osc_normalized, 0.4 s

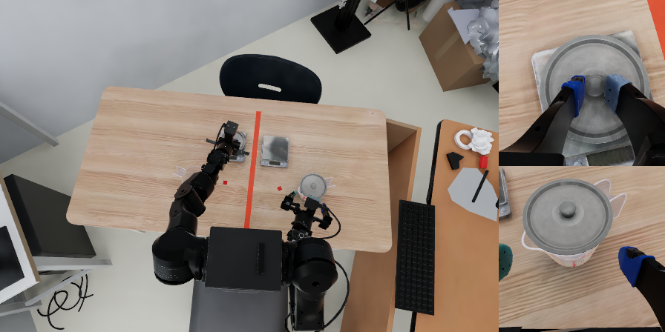R 216 -211 106, 78 -29 -55, -36 -93 -1, 94. L 449 71 33, 65 -18 -73, -27 -96 0, 17. Camera -7 -4 1182, 30 0 -96, 5 -100 1

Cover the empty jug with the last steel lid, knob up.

[-0.021, 0.012, -0.073, -0.031, -0.095, 0.016, -0.99, 0.006, -0.012, 0.008, -0.010, -0.006, -0.008, 1.00]
